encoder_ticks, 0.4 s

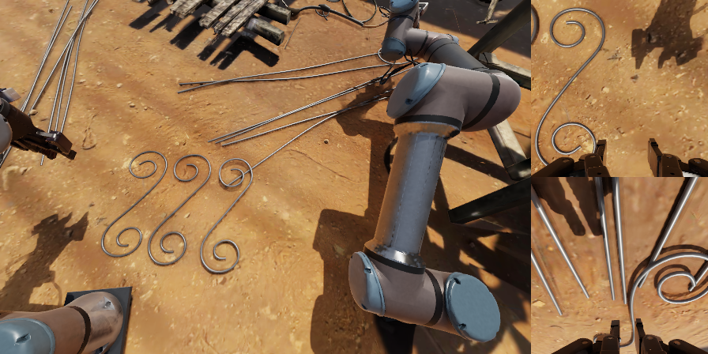R joints 73 -24 42 -138 -124 44, 909 -726 97, 23 -67 -71, 95 33 0, 17. L joints 82 -95 122 -116 -90 -1, 422 492 174, 0 0 -100, 11 99 0, 45. Camera 117 -8 673, 38 -7 -92, -8 -100 4
2874,1772,2523,479,632,2553,17,2978,962,3440,728,1026,2032,45

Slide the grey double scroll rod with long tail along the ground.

2852,1875,2368,514,640,2534,17,2978,962,3440,728,1026,2032,45
